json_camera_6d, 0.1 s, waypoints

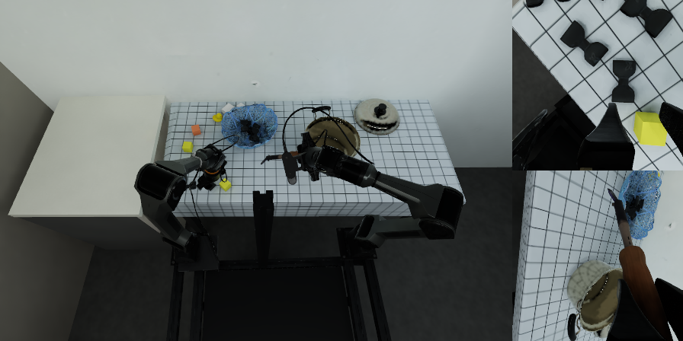R 145 -49 844, -16 -13 98, -24 -96 -17, 30. L -175 37 1046, -17 33 93, 63 -69 36, 50. Camera 1008, -2 -46 -89
{"right": {"position": [0.145, -0.049, 0.844], "rotation": [-0.957, 0.265, -0.119, -0.244, -0.955, -0.167], "gripper": 0.030}, "left": {"position": [-0.175, 0.037, 1.046], "rotation": [-0.758, -0.646, 0.089, 0.628, -0.688, 0.363], "gripper": 0.050}}

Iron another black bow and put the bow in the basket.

{"right": {"position": [0.145, -0.049, 0.844], "rotation": [-0.954, 0.270, -0.126, -0.248, -0.954, -0.170], "gripper": 0.000}, "left": {"position": [-0.180, 0.041, 1.044], "rotation": [-0.764, -0.640, 0.088, 0.620, -0.689, 0.375], "gripper": 0.051}}
